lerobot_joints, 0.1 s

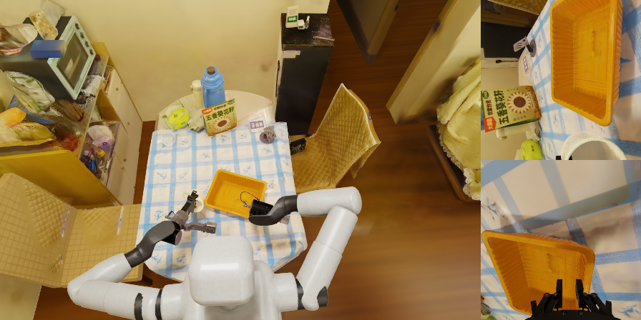R joints 106 36 -127 -115 -82 -47 25, 401 -106 123, 36 8 -93, -88 37 -31, 17. L joints -35 64 66 -123 25 34 -16, 466 150 168, 81 -33 -49, -46 16 -87, 6. Camera -94 -47 1373, 53 -2 -85, -7 -100 -3
{"right_j1.pos": 105.6, "right_j2.pos": 35.8, "right_j3.pos": -127.4, "right_j4.pos": -114.9, "right_j5.pos": -81.9, "right_j6.pos": -47.3, "right_j7.pos": 24.8, "right_grip.pos": 24, "left_j1.pos": -35.0, "left_j2.pos": 64.4, "left_j3.pos": 66.0, "left_j4.pos": -123.0, "left_j5.pos": 24.6, "left_j6.pos": 33.5, "left_j7.pos": -15.8, "left_grip.pos": 9}

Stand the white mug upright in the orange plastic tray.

{"right_j1.pos": 105.6, "right_j2.pos": 35.8, "right_j3.pos": -127.4, "right_j4.pos": -114.9, "right_j5.pos": -81.9, "right_j6.pos": -47.3, "right_j7.pos": 24.8, "right_grip.pos": 26, "left_j1.pos": -47.6, "left_j2.pos": 49.0, "left_j3.pos": 63.2, "left_j4.pos": -114.7, "left_j5.pos": 17.8, "left_j6.pos": 42.1, "left_j7.pos": -36.4, "left_grip.pos": 0}
